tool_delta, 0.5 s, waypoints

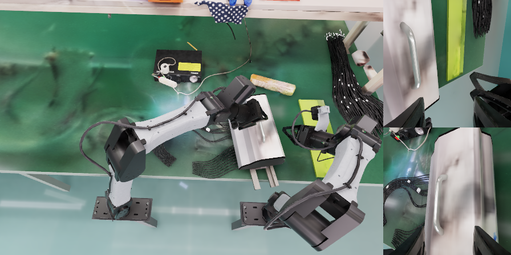R 334 662 337, -50 59 64, 84 50 19, 43. L 225 640 367, 77 63 13, 64 -77 0, 44. Camera 865, 0 89 47, 100 0 0

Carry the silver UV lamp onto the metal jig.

R483478506515496510501 L522481502507512496501
